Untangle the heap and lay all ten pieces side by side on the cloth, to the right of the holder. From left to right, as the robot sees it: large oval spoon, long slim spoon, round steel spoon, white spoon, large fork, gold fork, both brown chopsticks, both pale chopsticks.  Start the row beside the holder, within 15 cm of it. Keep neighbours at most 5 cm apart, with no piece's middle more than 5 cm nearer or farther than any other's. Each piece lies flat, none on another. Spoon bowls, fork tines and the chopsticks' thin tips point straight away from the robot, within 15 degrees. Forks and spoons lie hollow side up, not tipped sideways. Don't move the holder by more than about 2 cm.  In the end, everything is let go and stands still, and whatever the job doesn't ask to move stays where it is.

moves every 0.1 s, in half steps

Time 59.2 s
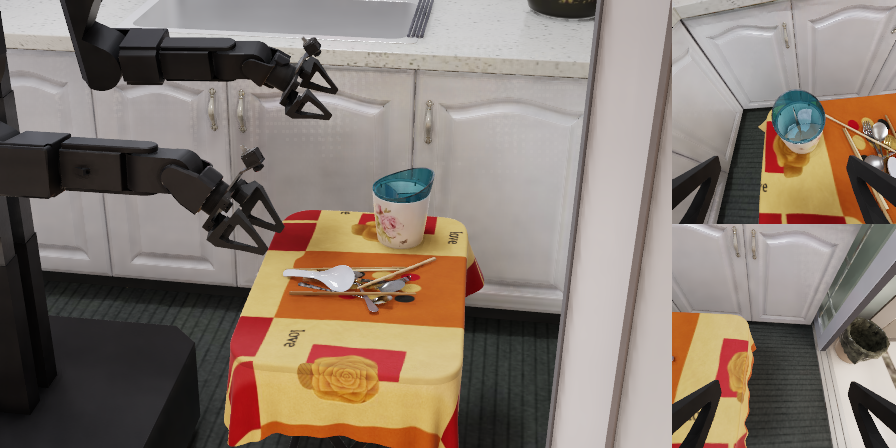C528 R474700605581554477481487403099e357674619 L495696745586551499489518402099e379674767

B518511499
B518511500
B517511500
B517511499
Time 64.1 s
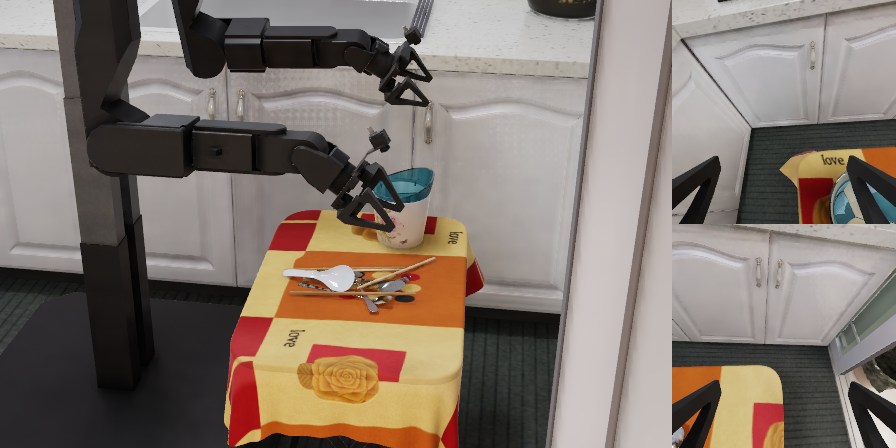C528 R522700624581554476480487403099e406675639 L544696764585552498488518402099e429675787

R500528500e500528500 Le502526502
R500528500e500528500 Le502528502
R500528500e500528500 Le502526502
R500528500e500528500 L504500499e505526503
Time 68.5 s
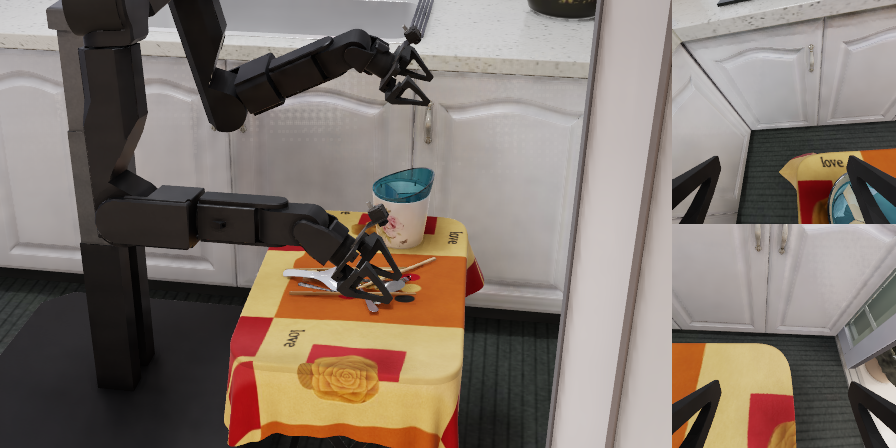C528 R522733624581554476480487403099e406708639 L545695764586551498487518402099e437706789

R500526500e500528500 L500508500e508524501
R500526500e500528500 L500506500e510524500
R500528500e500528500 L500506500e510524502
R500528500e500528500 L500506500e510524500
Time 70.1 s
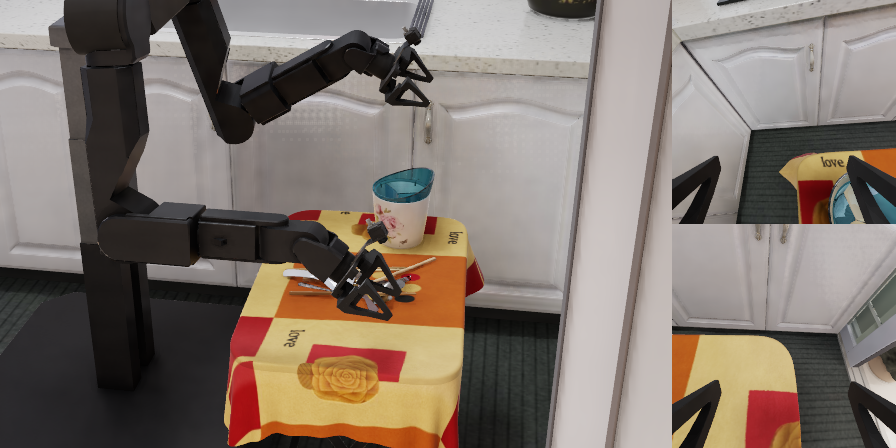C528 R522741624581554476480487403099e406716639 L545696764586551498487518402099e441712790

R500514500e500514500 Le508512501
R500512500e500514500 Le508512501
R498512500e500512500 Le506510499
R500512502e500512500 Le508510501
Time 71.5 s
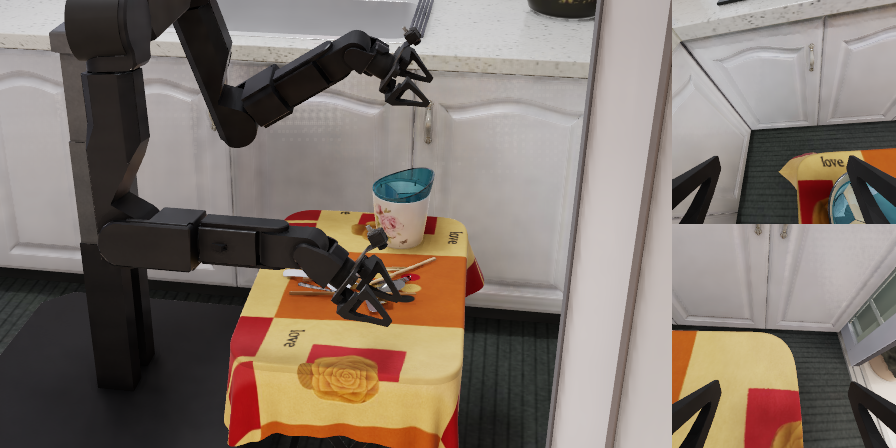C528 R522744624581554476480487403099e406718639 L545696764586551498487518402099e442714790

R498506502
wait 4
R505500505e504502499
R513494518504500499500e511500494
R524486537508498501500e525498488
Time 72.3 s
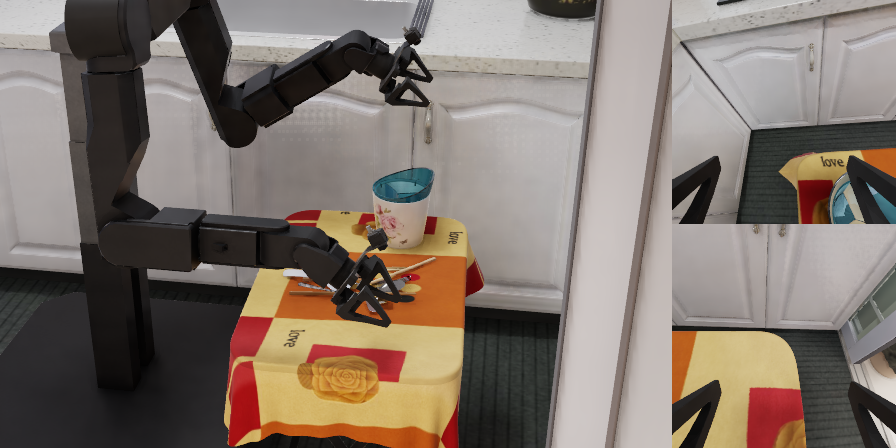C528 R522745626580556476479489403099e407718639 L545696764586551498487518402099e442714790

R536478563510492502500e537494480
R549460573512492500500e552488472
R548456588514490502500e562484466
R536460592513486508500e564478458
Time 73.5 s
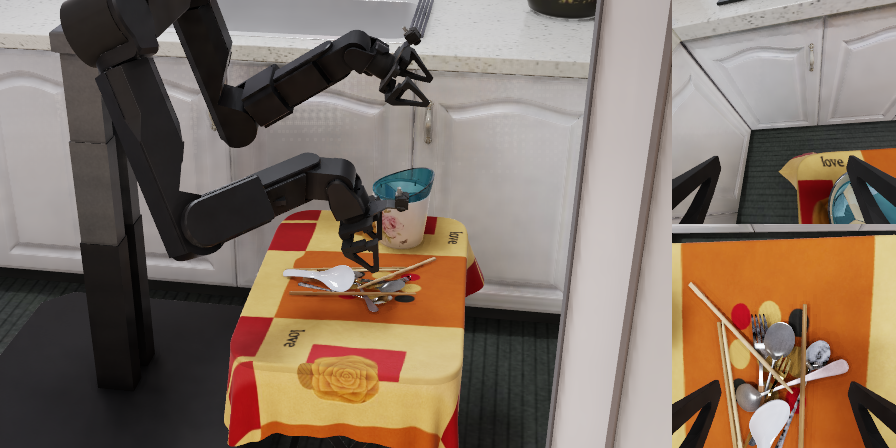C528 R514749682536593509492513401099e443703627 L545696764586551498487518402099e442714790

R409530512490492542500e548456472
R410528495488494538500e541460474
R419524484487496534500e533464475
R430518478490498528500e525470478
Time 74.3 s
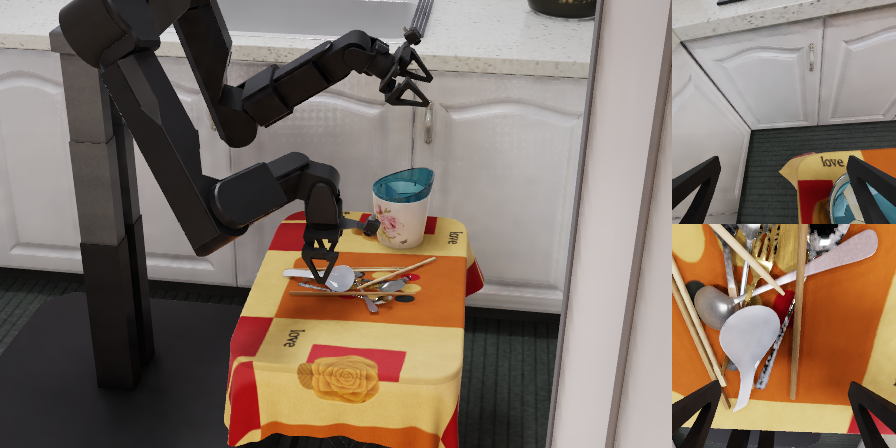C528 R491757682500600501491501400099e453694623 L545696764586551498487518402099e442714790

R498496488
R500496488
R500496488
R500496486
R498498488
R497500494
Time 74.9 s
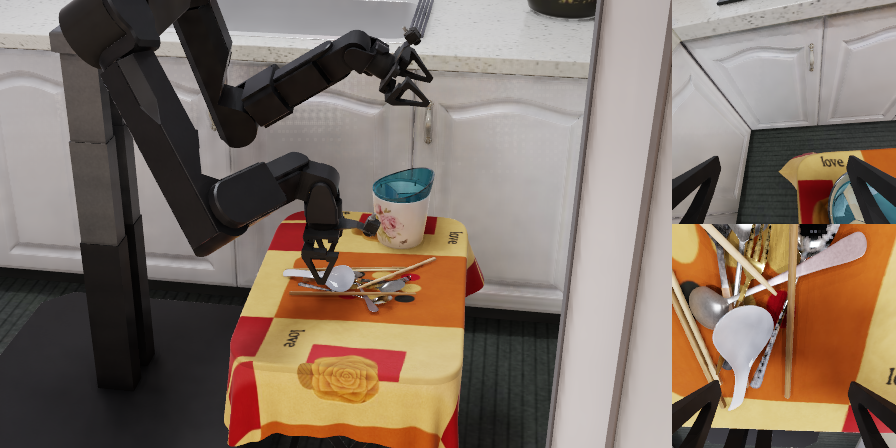C528 R491756681501600500491500400099e453693622 L545696764586551498487518402099e442714790

hold
hold
hold
hold
R500510498500500500460
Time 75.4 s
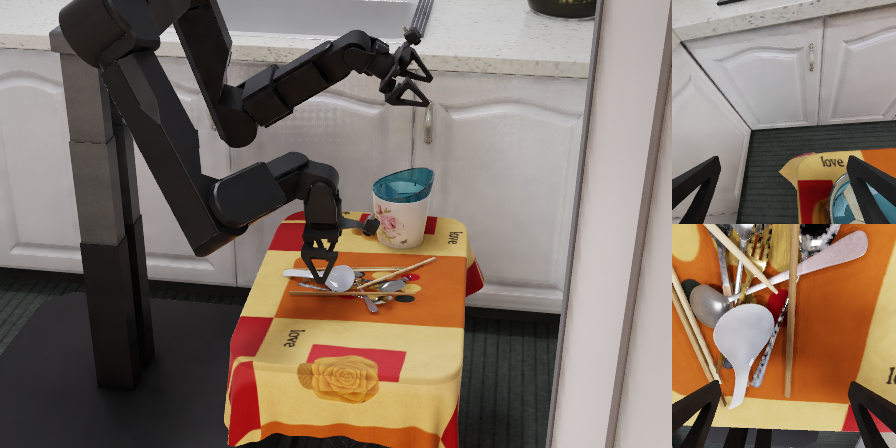C528 R491756681501600500492500400093e453693622 L545696764586551498487518402099e442714790

R498518498500500500460
R495532495500502502460
R493542495500504502460e493512505
R489552492499508504472e491514507
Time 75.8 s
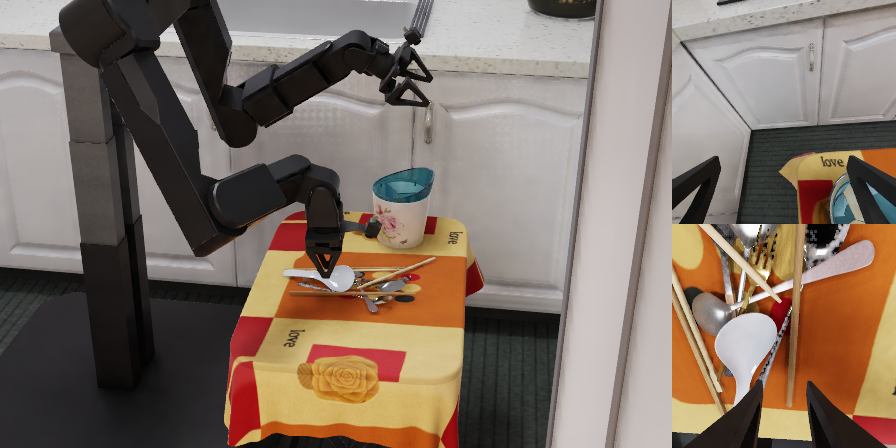C528 R492759681503600501492502400027e452694622 L545696764586551498487518402099e442714790

R487552492497504505488
R485546496499502506500
R486540500499504506500
R490526501
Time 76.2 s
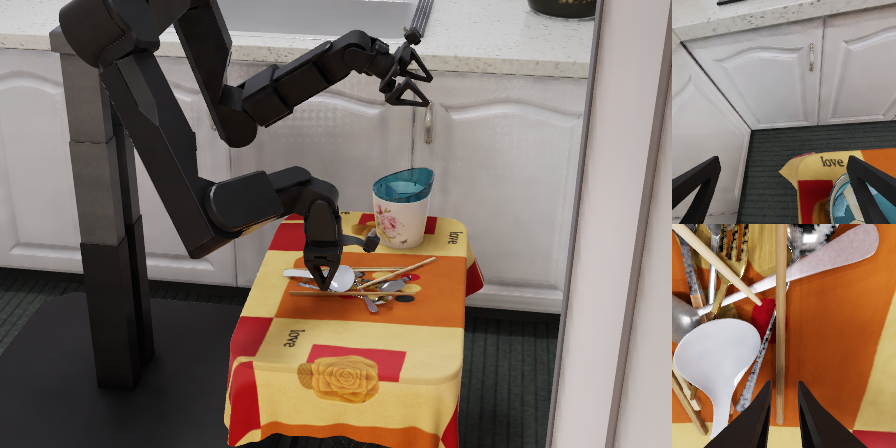C528 R491764678502600499491499400020e451695622 L545696764586551498487518402099e442714790

R493518505
R494514511
R494514511
R493522509
R493532509
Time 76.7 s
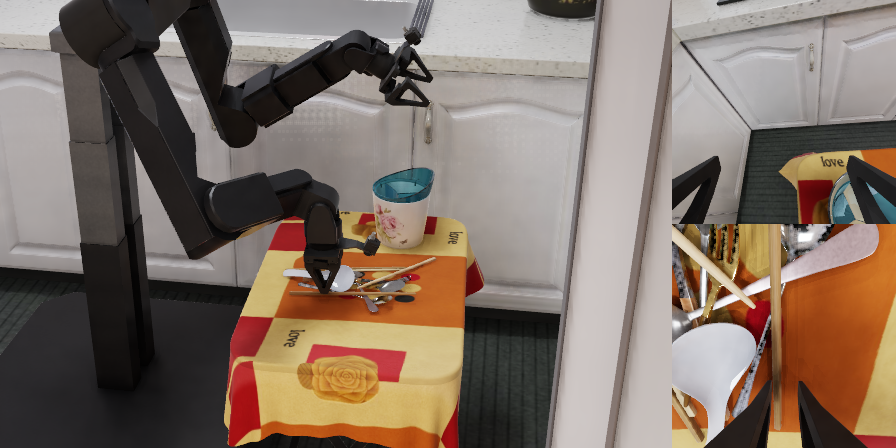C528 R491765678502600499491499400020e451695622 L545696764586551498487518402099e442714790

R491526507
R493514507
R497508509
R497508509
R497508509
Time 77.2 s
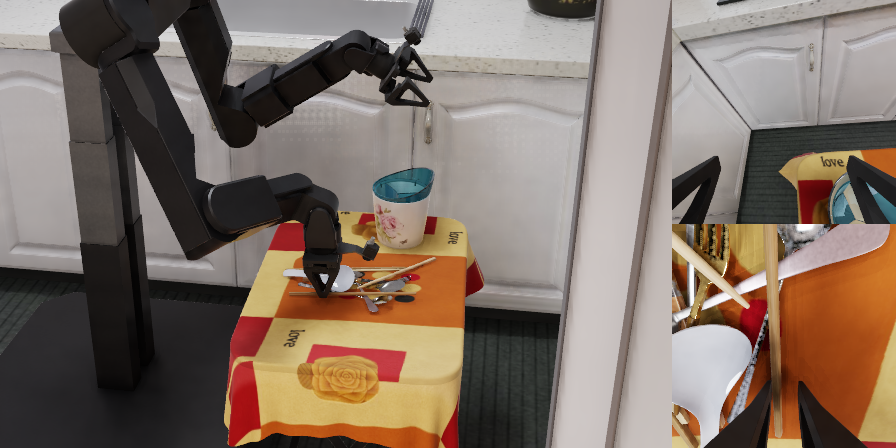C528 R491768678501600499490499400020e450696623 L545696764586551498487518402099e442714790

R495508509
R496506511
R497504507
hold
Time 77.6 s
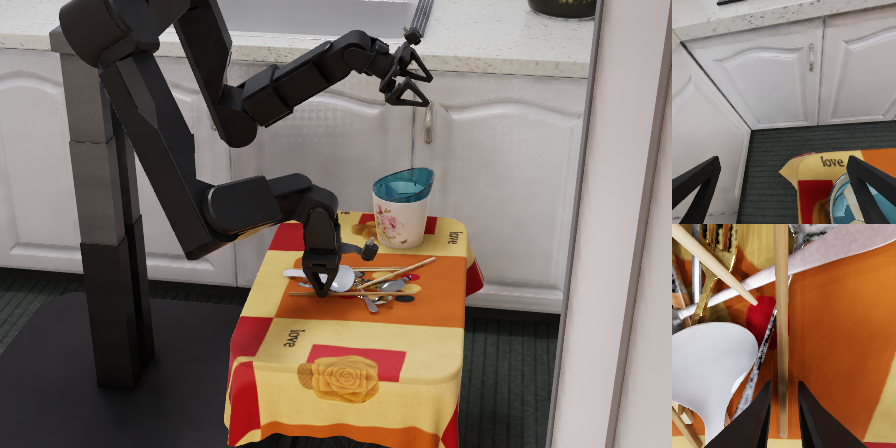C528 R490768679501600500490500401020e450697624 L545696764586551498487518402099e442714790

hold
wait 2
R500510500
R500516502
R498514502500500500479
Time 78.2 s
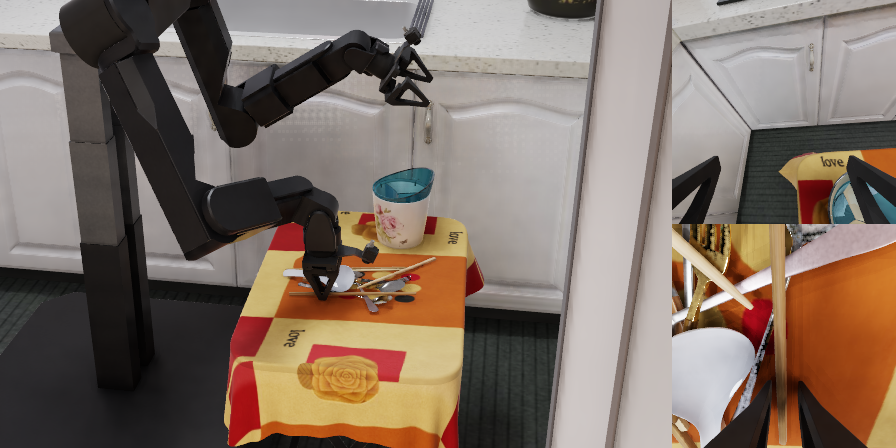C528 R490770679501600500490500401015e449697624 L545696764586551498487518402099e442714790

R499506504500498500479
R498504500500500500491
R498504498500500500495
R498504498500500500495
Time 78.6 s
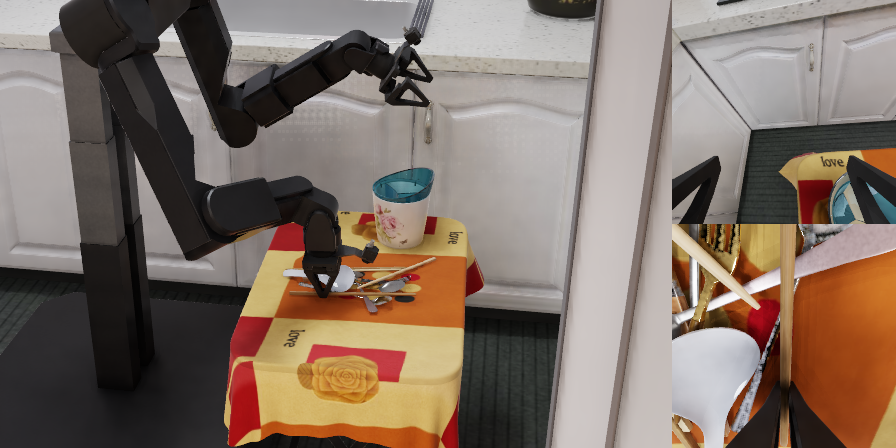C528 R490770679501600500490500401006e449698625 L545696764586551498487518402099e442714790

R498504498498500500495
R500496498
R500486498
R506466499
R508448499
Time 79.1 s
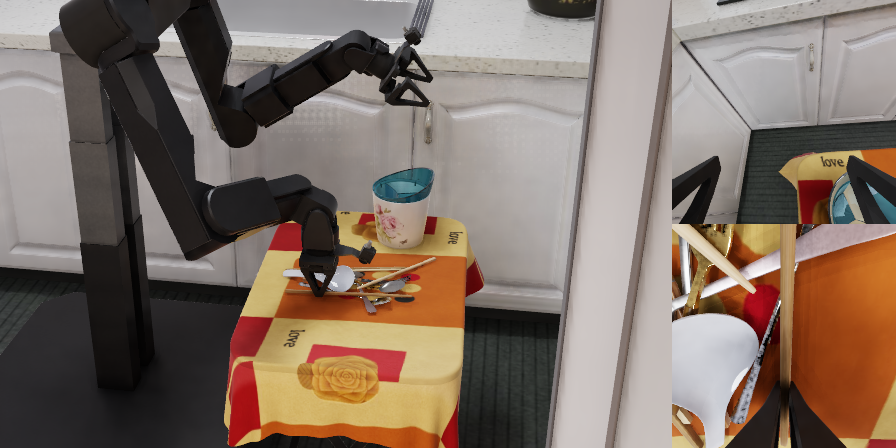C528 R488768680497600500488500401006e449697623 L545696764586551498487518402099e442714790

R512426474501498496495
R517412441501500496495
R508434390497504496495
R499458371498506498495
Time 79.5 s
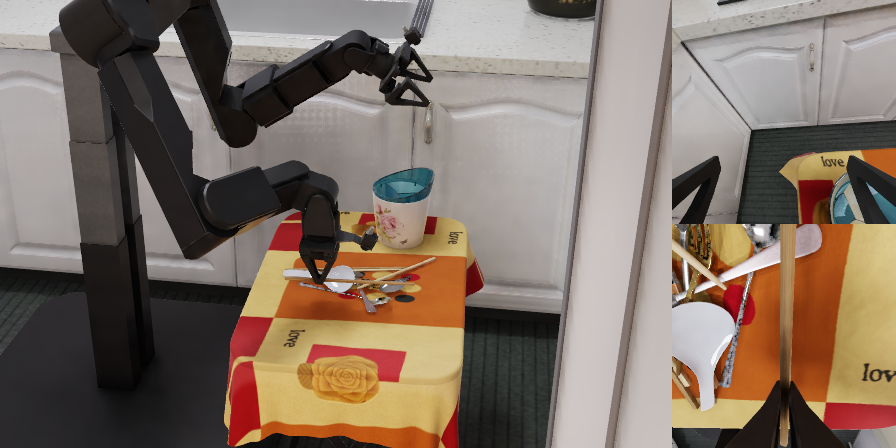C528 R488757668497600500487500401006e449690614 L545696764586551498487518402099e442714790

R491492374498508500495e455454414
R493516384498508500495e453466432
R497542428
R498566460496508503495
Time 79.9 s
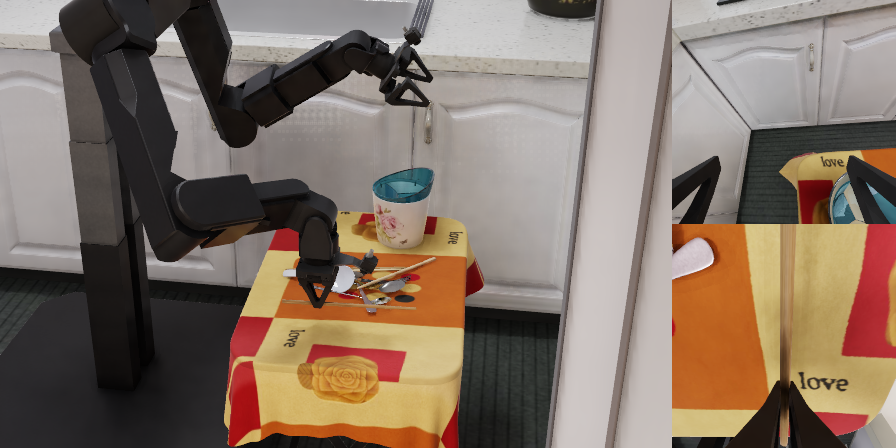C528 R488761651498600500485500401006e442685603 L545696764586551498487518402099e442714790

R491564481497506505495
R499546494
R507518505
R506504501
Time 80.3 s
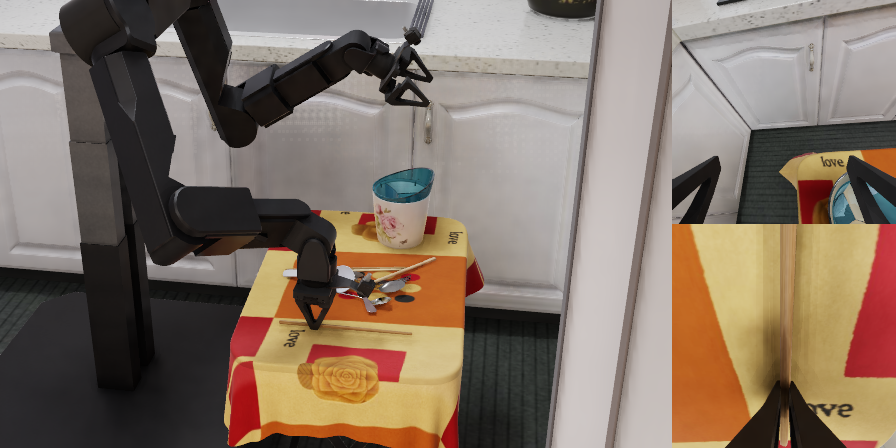C528 R487769650496600499483498401006e440688605 L545696764586551498487518402099e442714790

R504500501
R504500501
R504498501
R502498502
R502500502
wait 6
R502500502500500500522
R502500502500500500522
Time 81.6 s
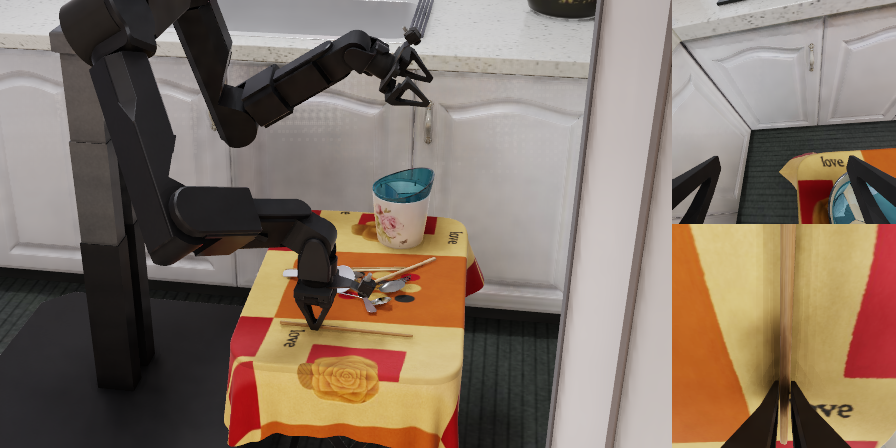C528 R487769650496600499483499402017e440688605 L545696764586551498487518402099e442714790

R500500502500500500518
hold
hold
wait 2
R500494500
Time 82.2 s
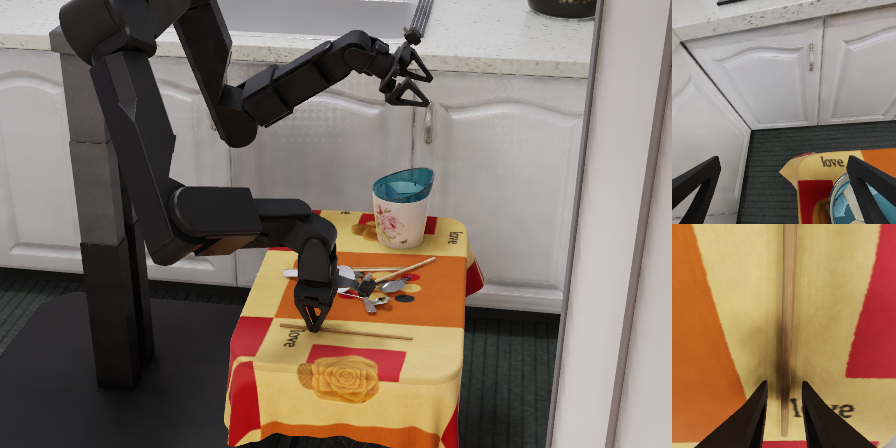C528 R487769650496600499482498402026e440688605 L545696764586551498487518402099e442714790

R500486498
R500464500506500499500
R504442499510502497500
R497424521523506490506
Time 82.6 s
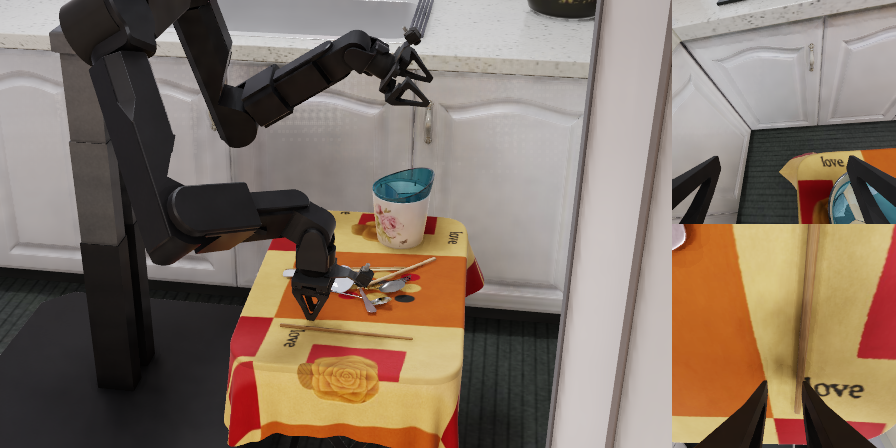C528 R486764653494600504482503402026e440688604 L545696764586551498487518402099e442714790

R488418540534510485506
R466442582542512482500
R438476610545510487500
R431494622545508489500
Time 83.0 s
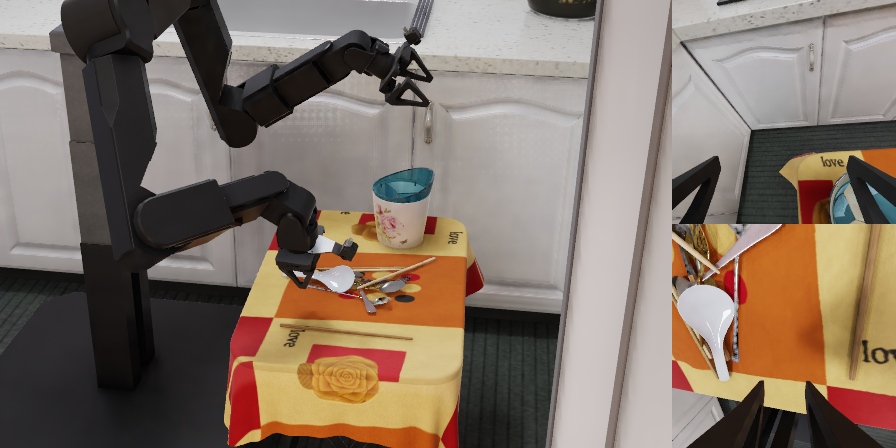C528 R481753668508594532474533409032e426693602 L545696764586551498487518402099e442714790

R447490631546510483500
R465508615540508486500
R475530591535506491500
R495542549516506496500
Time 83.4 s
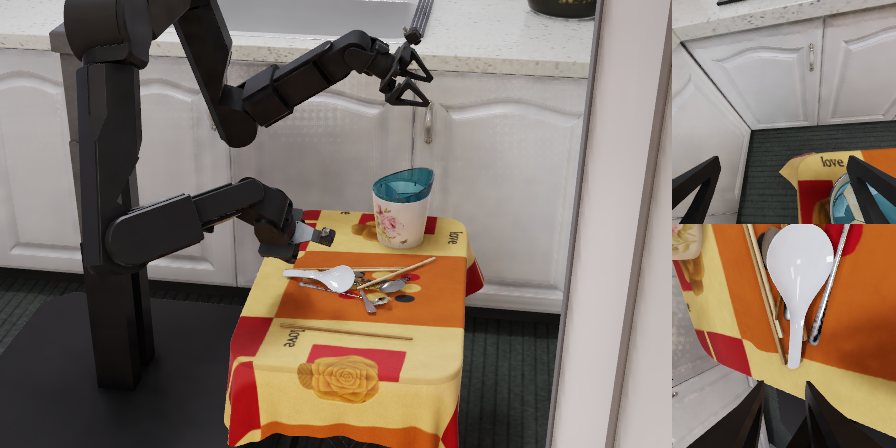C528 R476754691520580556477559423032e414704611 L545696764586551498487518402099e442714790

R501554518501506504500
R503536504
R500520498
R497510496
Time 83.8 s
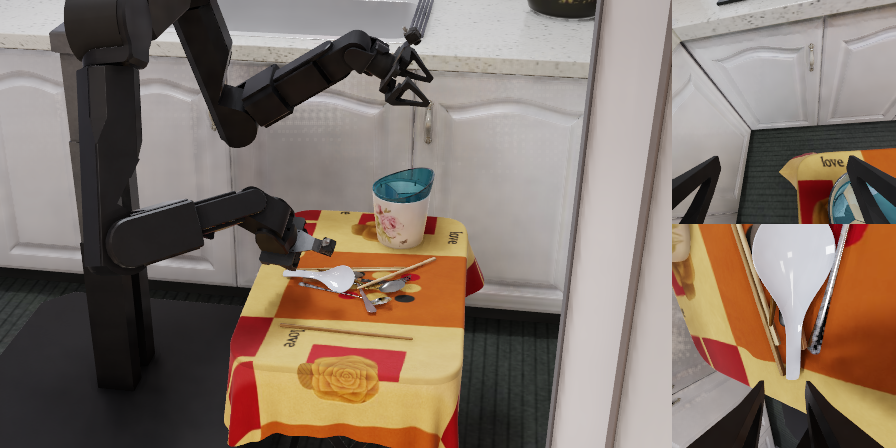C528 R476758692520580556474560424032e413706614 L545696764586551498487518402099e442714790

R499510496
R499510496
R497510496
R498508498
R500506498
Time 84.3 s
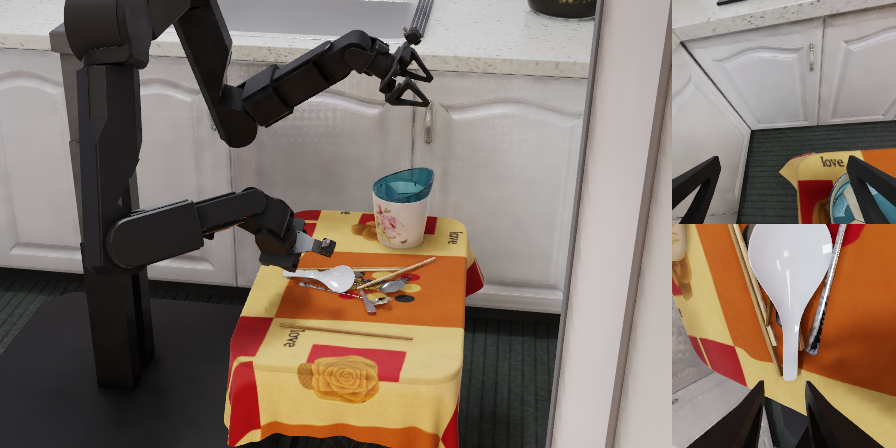C528 R476759692520581556474559423032e413706614 L545696764586551498487518402099e442714790

R500504498
hold
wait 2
R501516510500502500500
R503530522500506500500
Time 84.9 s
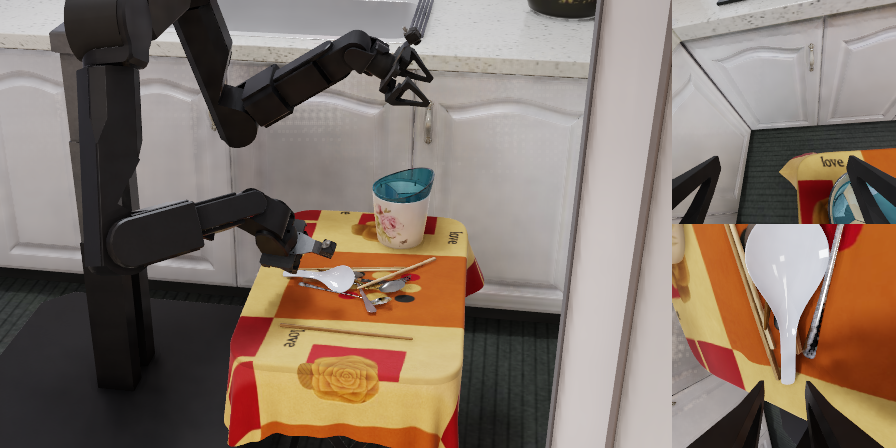C528 R477760692521581555474559423032e413706615 L545696764586551498487518402099e442714790

R500536526
R494532525
R493524509
R494514501
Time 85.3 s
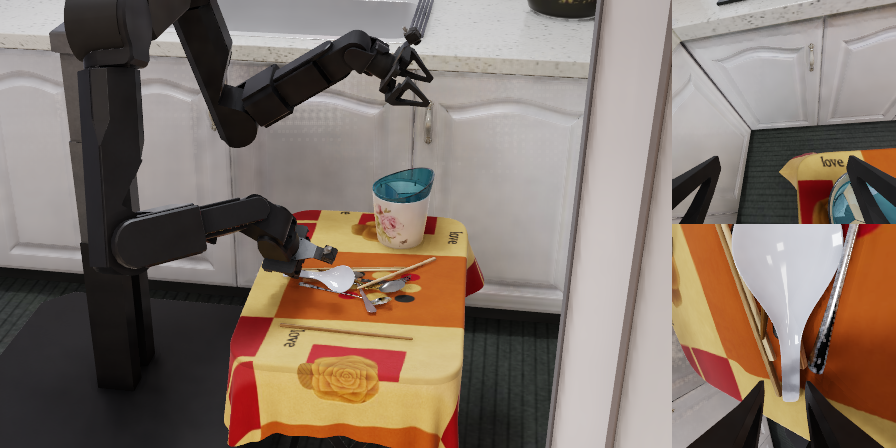C528 R477765696521581555473559424032e414709619 L545696764586551498487518402099e442714790

R494506503
R494504503
R497512507
R497518509
R497516509
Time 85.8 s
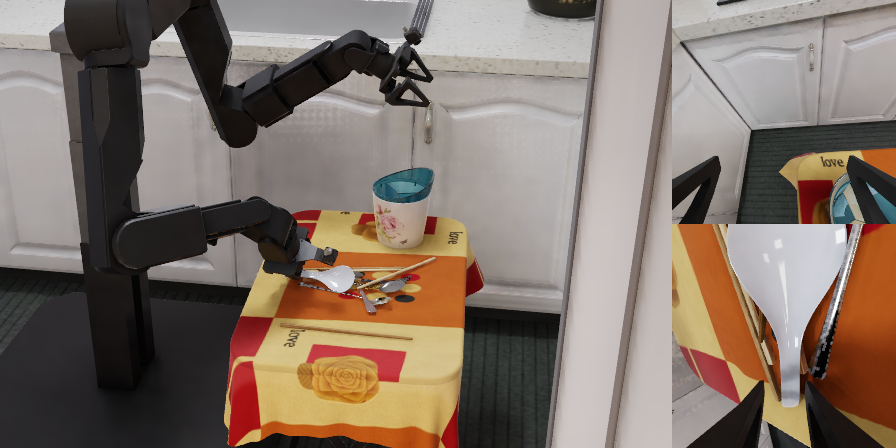C528 R478766697521581555473559424032e414709620 L545696764586551498487518402099e442714790

R496510503
R496504501
R496504501
R496504501
R496504501
R498504500
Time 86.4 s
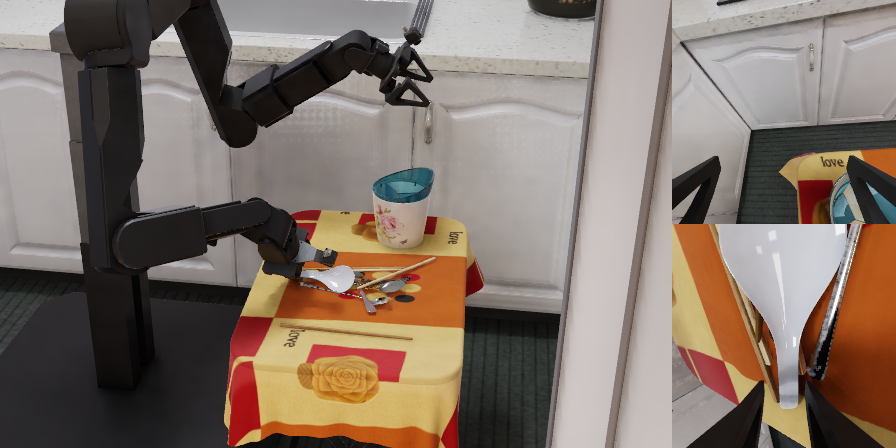C528 R477767697521581555472559424032e414710620 L545696764586551498487518402099e442714790

hold
hold
hold
R500502500500500500468
R500502500500500500468
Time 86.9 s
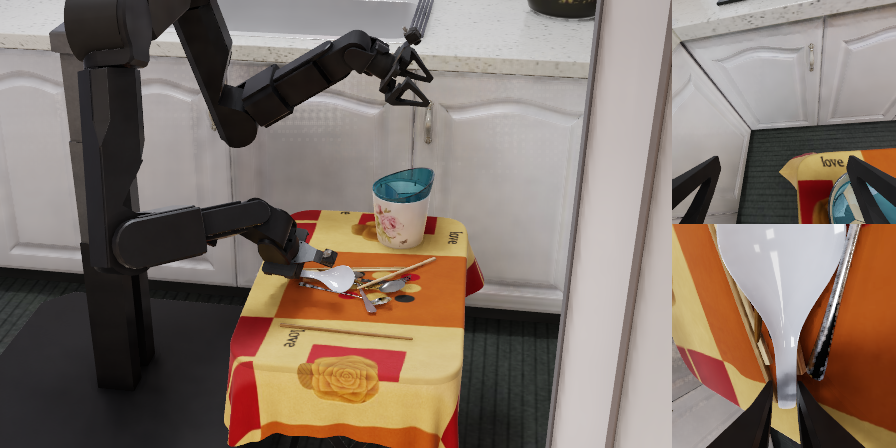C528 R477767697521581555472559424019e414710620 L545696764586551498487518402099e442714790

R500494502500500500482
R503484504500502500487
R506462511492490501487
R509442517486478504487
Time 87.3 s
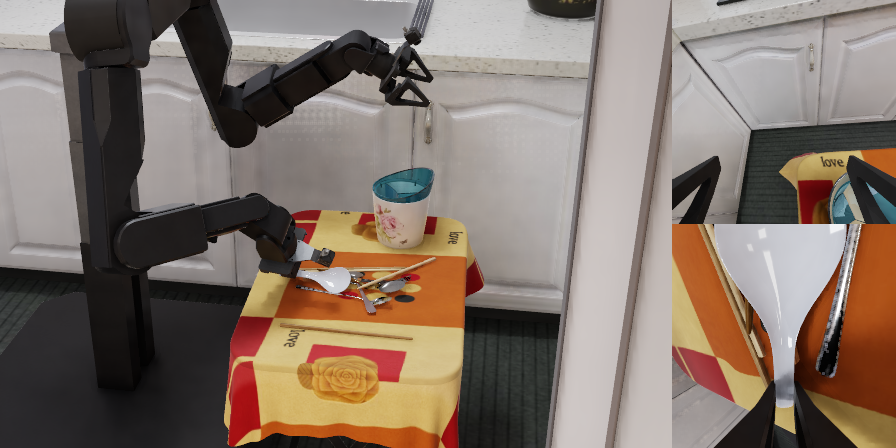C528 R475767696518584551470554422014e415710620 L545696764586551498487518402099e442714790

R512432541476458504490
R520428554465446499490
R506444578464440500490
R493460586464438500490
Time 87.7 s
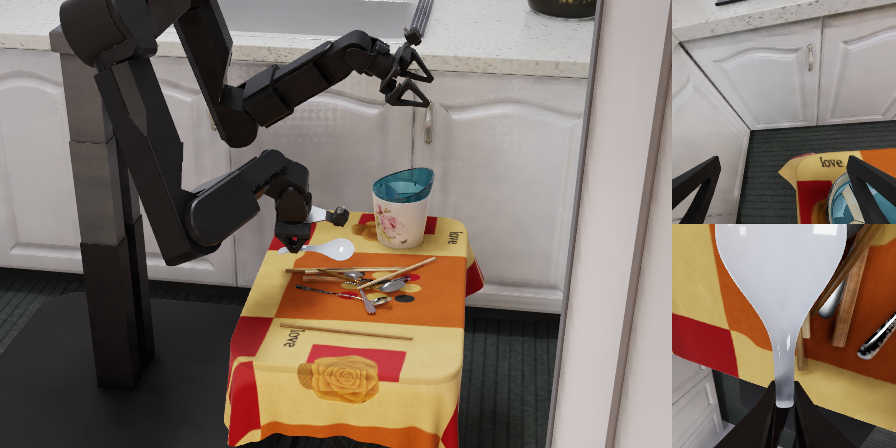C528 R474756706496595529500530404013e445701628 L545696763586551498487518402099e442714790

R483490575459438496490
R491512560456440491490
R497544531458446490490
R507562509460452488490
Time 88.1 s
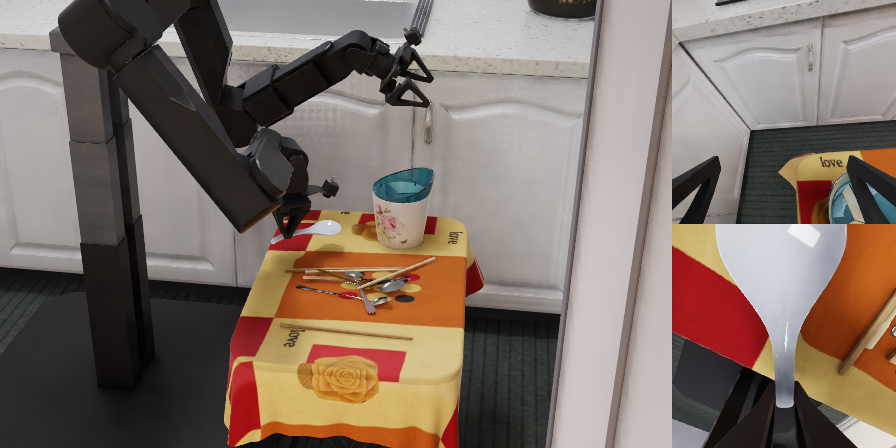C528 R470760719494600501541503409013e466693648 L545696763586551498487518402099e442714790

R512562486472476492490
R516548487489494496490
R512524488
R507508491e506496499
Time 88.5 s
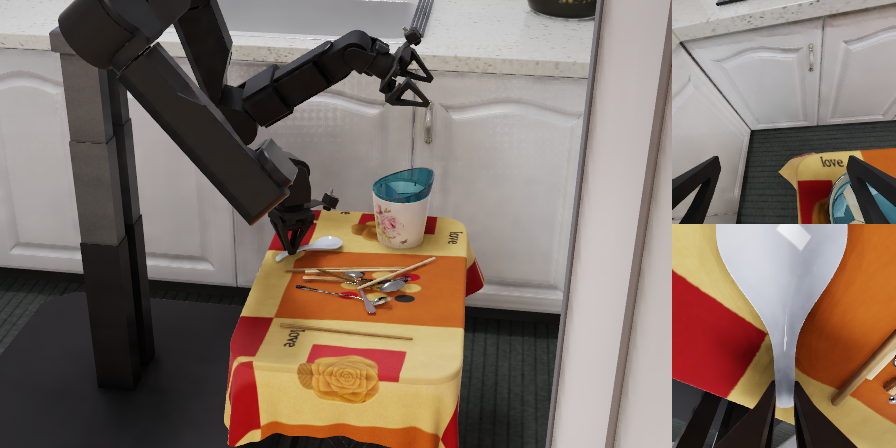C528 R472767718498600492548494412013e469692654 L545696764586551498487518402099e442714790

R501502496e506494499
R503498495
hold
R501500496
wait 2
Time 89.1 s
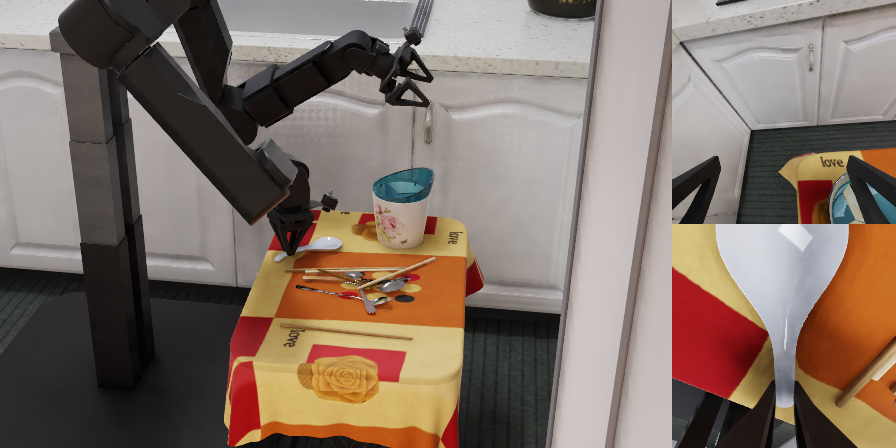C528 R472767718497600493547495412013e469692654 L545696764586551498487518402099e442714790

R501496492
R500494490
R500496490
R499496496
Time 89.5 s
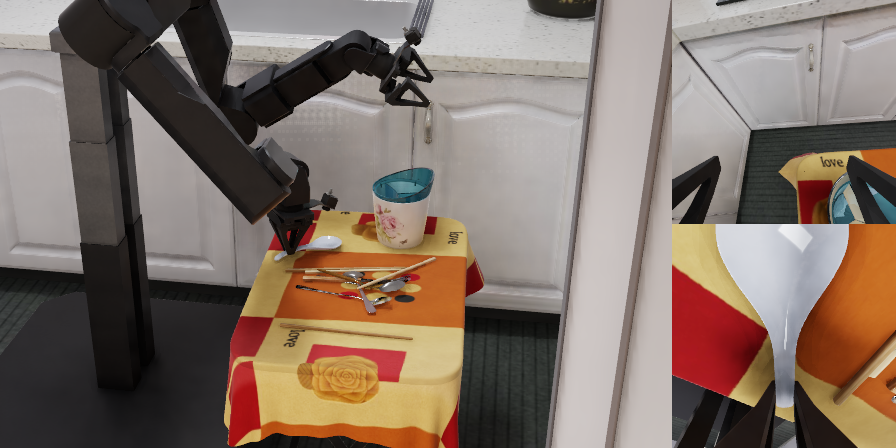C528 R472767718497600493547495412013e469692654 L545696764586551498487518402099e442714790

R501498494500500500523
R501500494500500500523
R501500494500500500520
R501500494
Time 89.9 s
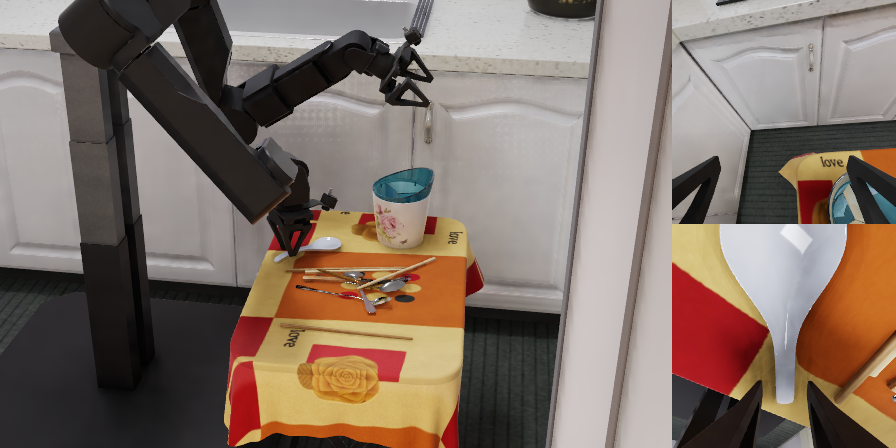C528 R472767718497600493548495412035e469692654 L545696764586551498487518402099e442714790

R503500493
R503502493
R501502494
R502492498
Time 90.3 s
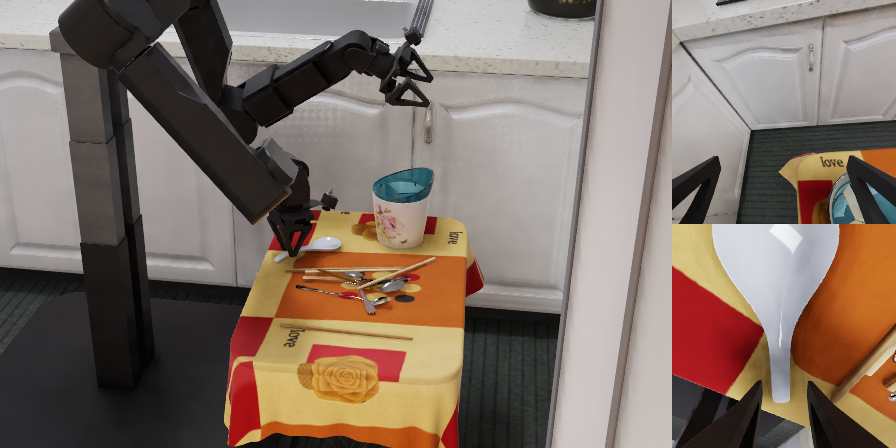C528 R472766717497600492547495412035e470691653 L545696764586551498487518402099e442714790

R502482500
R510460497
R515444494502496498500
R549448466504490497485
